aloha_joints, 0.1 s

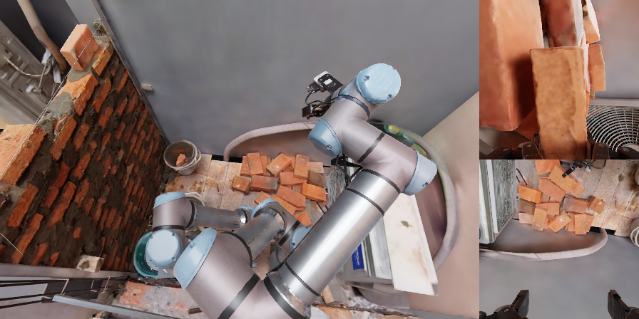R joints 45 -127 110 -94 -70 -41, 372 -292 1044, 50 -1 -87, -1 100 -1, 88. L joints 4 44 45 -246 -56 78, 321 -290 93, 60 -72 -34, 21 -26 94, 49. Camera -108 -19 1615, 49 0 -87, -2 -100 -1
[0.077, 0.771, 0.789, -4.290, -0.985, 1.353, 0.56, 0.781, -2.223, 1.913, -1.640, -1.219, -0.719, 1.00]

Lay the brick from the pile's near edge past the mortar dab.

[0.050, 0.754, 0.833, -4.366, -0.950, 1.372, 0.10, 0.781, -2.223, 1.913, -1.640, -1.219, -0.719, 1.00]
